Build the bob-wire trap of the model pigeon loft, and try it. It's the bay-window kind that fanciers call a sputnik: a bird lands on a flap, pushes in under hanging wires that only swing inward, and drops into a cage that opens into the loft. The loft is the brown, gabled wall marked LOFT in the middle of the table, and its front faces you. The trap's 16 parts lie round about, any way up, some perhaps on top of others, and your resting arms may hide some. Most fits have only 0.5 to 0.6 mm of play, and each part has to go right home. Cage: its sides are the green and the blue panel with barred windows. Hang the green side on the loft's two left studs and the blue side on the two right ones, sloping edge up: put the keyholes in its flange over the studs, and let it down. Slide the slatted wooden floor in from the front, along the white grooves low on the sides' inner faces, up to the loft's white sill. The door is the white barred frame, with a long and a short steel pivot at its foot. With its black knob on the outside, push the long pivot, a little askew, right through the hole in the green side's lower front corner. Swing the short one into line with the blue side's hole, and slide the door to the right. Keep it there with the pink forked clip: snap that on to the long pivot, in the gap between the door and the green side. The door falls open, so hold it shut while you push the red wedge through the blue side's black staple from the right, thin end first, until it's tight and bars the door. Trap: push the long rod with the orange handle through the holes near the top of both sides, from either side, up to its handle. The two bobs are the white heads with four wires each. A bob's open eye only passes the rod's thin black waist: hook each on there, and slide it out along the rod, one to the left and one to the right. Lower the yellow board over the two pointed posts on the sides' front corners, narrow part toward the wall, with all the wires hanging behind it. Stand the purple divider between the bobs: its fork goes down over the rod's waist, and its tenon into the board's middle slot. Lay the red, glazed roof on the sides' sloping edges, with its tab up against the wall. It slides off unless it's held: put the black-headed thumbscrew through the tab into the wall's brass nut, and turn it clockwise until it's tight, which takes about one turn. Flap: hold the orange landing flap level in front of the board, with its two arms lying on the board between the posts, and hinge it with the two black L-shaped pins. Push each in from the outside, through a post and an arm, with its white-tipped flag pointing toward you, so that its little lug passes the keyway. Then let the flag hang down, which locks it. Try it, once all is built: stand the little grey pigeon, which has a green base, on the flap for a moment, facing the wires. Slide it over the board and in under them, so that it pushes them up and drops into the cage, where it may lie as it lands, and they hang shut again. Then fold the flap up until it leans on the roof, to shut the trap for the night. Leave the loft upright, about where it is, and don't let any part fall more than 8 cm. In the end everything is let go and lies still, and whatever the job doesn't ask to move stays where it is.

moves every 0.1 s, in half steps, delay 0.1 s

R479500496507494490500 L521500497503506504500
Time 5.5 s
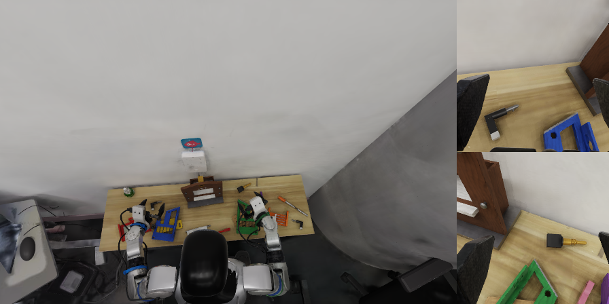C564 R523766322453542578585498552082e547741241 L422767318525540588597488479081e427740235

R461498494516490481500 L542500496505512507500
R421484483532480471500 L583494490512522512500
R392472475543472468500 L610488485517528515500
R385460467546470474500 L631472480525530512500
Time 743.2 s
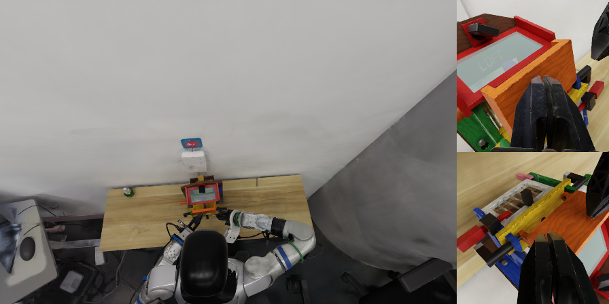C564 R491754301431569523430429503000e561701274 L475751301559502581575535444000e431740225

R499498506 L491488500
R500496504 L495488502
R500498504 L496490503
L496490503
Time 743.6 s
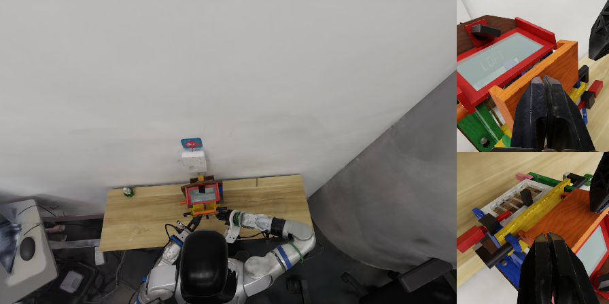C564 R491754302431569523430429503000e561701275 L475750300559501581576535445000e431739225

L496492503
L496496503
hold
hold
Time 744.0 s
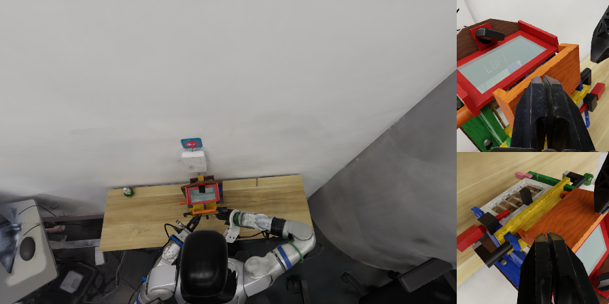C564 R491754302431568523430429503000e561701275 L474749301559500581576535445000e430739225

hold
hold
L500504504
L500504509
L498506513
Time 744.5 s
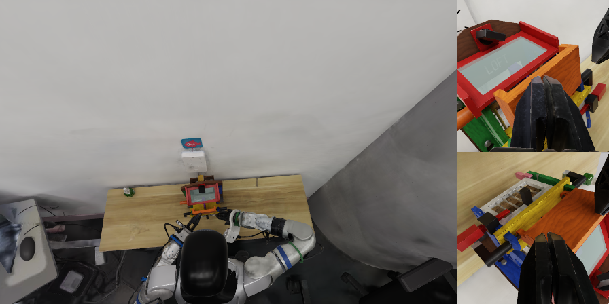C564 R491754302431568523430428503000e561701275 L474749302559500581576536445000e430740226

L497506514
L497508514
L497506514
L496508513
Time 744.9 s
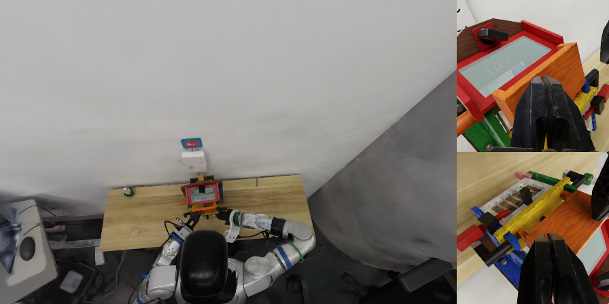C564 R491754302431568523430428503000e561701275 L474750304559500581576536445000e430740228

L496508513
L497506510
L500504504
hold
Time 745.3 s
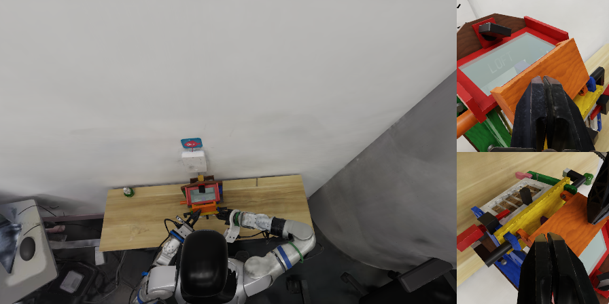C564 R491754302431568523430428503000e561701275 L474751305559500581576535445000e430741229

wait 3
L499502497
L501500494
L501498489
L504496488
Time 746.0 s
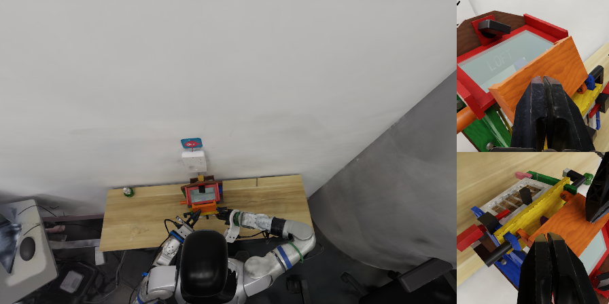C564 R491753302431568523430428503000e561701275 L474751305558501581576534445000e431741228

L502496492
L503496495
L504496497
L504496497
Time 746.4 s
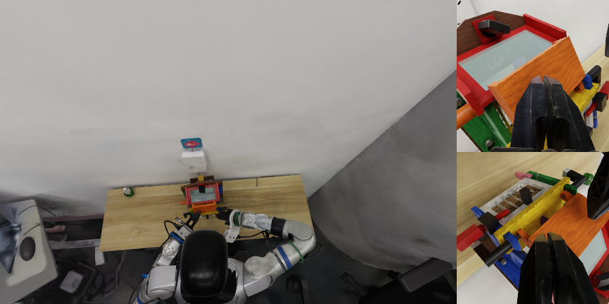C564 R491753302431568523430428503000e561701275 L473751304558501581576534445000e431740227

L504498497
L504498497
L504498497
L503498499
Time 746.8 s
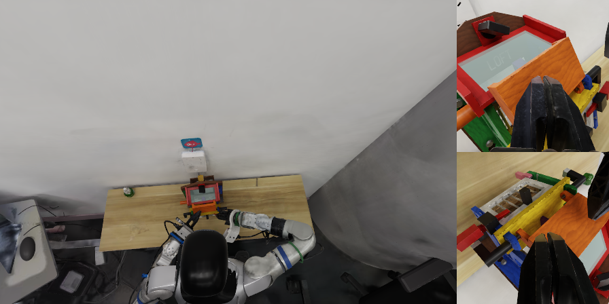C564 R491753302431568523430428503000e561701274 L474751304558500581576535445000e431740227

hold
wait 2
R514484494 L487500482
R529470490 L475500465
R535462484 L466496456
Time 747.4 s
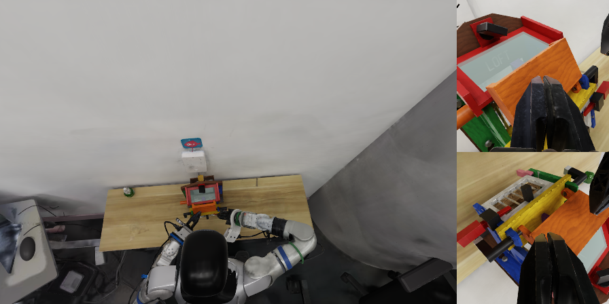C564 R495750302432569526429429502000e563698272 L472752299559502581575535444000e429738225

R526464475 L465492463
R520474487484508501540 L459498471510490503540
R515484501473518500540 L452510476515482510540
R521490517452536503540 L447526463518476518540
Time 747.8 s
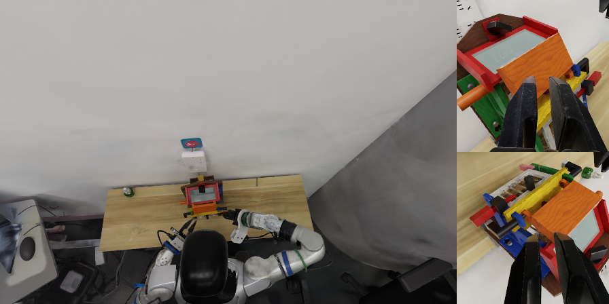C564 R499746301433570524429430509031e565693268 L466751294555498583577538449028e429735219

R533492528437550506534 L447530445519478521536
R532490529425554516521 L457526443513484518522
R527490527420554527509 L471520450509490513510
R521490526421550541500 L483512471504496506500
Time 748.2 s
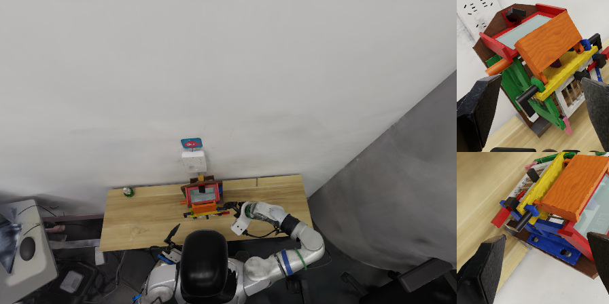C564 R505745306435575515442439554064e564693269 L459755285547495588578550462063e432733215

R517492524424548549500 L491510487
R517494524436544553500 L493508496
R517488529448542555500 L493506496
R516488526464532545500 L492506498
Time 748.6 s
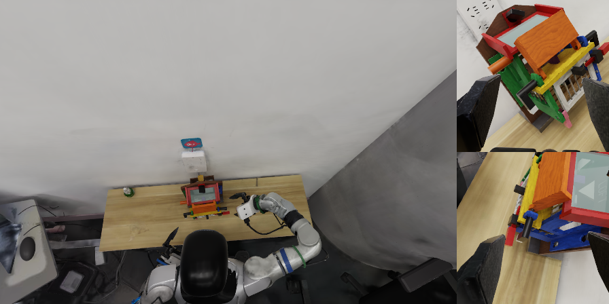C564 R508745310417555507480459589065e563698271 L459755284547494588577551462063e432733214

R513488522475526537500 L492506498
R508492515488516521500 L495506497
R504496509495508511500 L496504498
hold
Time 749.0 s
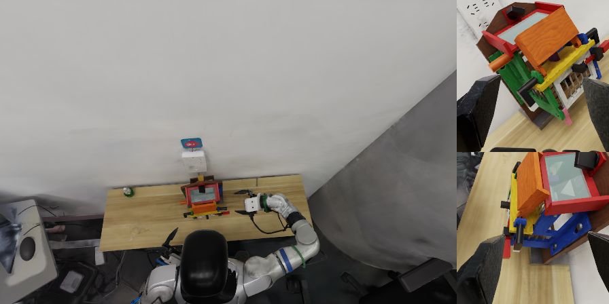C564 R509744313412546511492464593065e563701271 L458756284546495589577551462063e432733214

hold
hold
hold
hold
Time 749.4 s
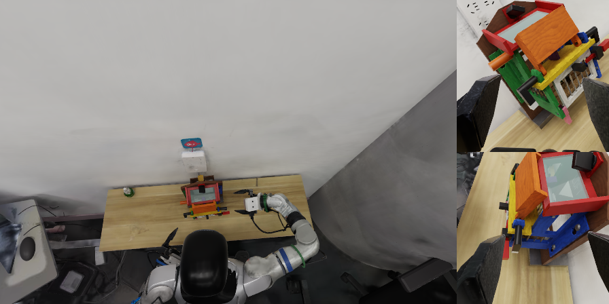C564 R509744313412546511493464593065e563701271 L458756284546496589577551462063e432733214

hold
hold
hold
hold
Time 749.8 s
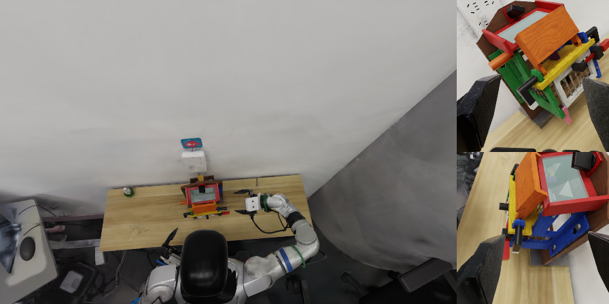C564 R509744313412545511493464593065e563701271 L458756284546496589577551462063e432733214

hold
hold
hold
hold
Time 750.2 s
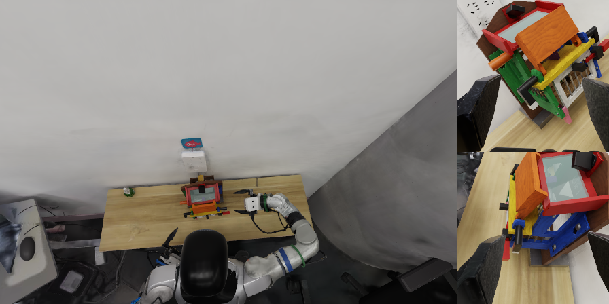C564 R509744313412545511493465593065e563701271 L458756284546496589577551462063e432733214

hold
hold
hold
hold
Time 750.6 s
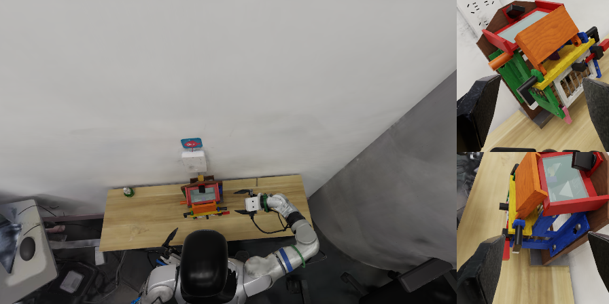C564 R509744313412545511493465593065e563701271 L458756284546496589577551462063e432733214

hold
hold
hold
hold
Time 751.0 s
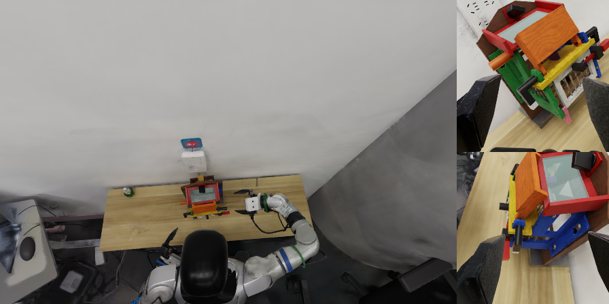C564 R509744313412545511493465593065e563701271 L458756284546496589577551462063e432733214

done
